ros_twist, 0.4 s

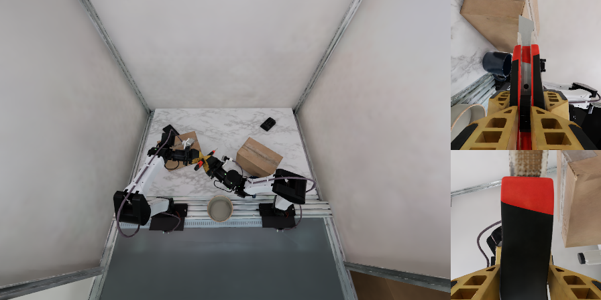R 205 94 235, 66 74 10, -10 22 -97, 37. L 218 111 238, 2 -96 -28, 7 -28 96, 9. Camera -157 1 984, 49 -1 -87, -1 -100 1

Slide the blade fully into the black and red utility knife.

right_twist: {linear: {x: -0.005, y: 0.004, z: -0.001}, angular: {x: -0.01, y: -0.01, z: 0.04}}
right_gripper: {position: 0.000}
left_twist: {linear: {x: -0.014, y: 0.015, z: 0.007}, angular: {x: 0.01, y: -0.03, z: -0.02}}
left_gripper: {position: 0.000}
